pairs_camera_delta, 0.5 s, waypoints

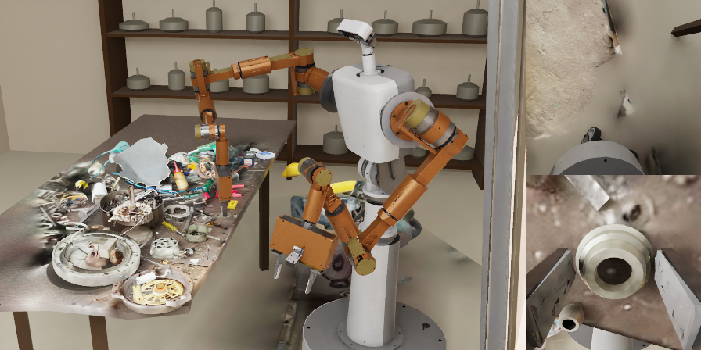R -133 121 2036, 0 94 34, -16 -33 93, 37. L 76 270 1510, -24 94 24, -84 -33 42, 84. Camera 832, 0 -94 -34

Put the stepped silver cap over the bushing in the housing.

R: position x=+1 y=-53 z=-20 grip=-3 | L: position x=+0 y=+0 z=+0 rotation rx=+0.0 ry=+0.1 rz=+0.0 grip=-1
